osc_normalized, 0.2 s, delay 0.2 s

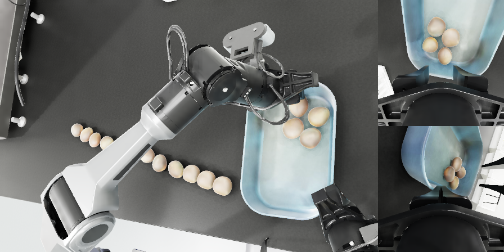R 206 -106 70, 71 41 -58, 48 32 82, 0. L 367 -25 90, 17 -15 -97, -9 98 -17, 44. Camera 172 -218 693, 19 53 -83, 12 -85 -52

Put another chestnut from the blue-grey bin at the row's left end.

[0.000, 0.000, 0.000, 0.000, 0.000, 0.000, 1.00, 0.003, -0.001, -0.116, 0.034, 0.045, 0.000, 0.01]
